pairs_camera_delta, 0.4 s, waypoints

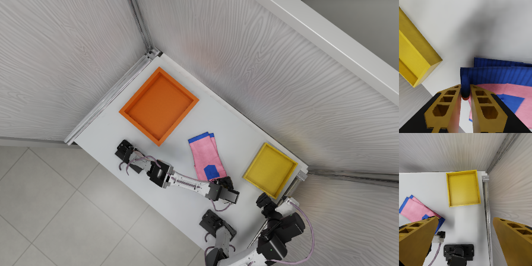R 320 298 911, 33 -29 90, 77 64 -7, 94. L 145 260 1173, 35 -4 94, -89 30 35, 11. Camera 1254, 0 -10 -100

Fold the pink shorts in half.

R: position x=+0 y=+0 z=+0 rotation rx=+0.1 ry=+0.0 rz=+0.0 grip=+1 | L: position x=-4 y=+3 z=+24 rotation rx=-0.4 ry=-0.1 rz=+0.7 grip=-11
